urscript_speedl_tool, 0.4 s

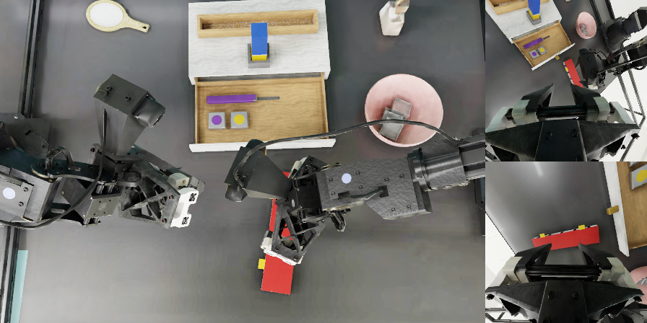R 42 729 84, -23 97 -4, 38 13 91, 64. L -98 602 123, 53 82 22, 78 -37 -50, 41. Camera 804, -3 97 24, 100 4 0

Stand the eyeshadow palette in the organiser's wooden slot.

speedl(in_tool([-0.001, 0.012, -0.001, -0.09, -0.09, 0.70]), a=5) # right
rq_move(0) # right
speedl(in_tool([0.036, -0.016, -0.037, -0.15, 0.26, -0.64]), a=5) # left
rq_move(92) # left
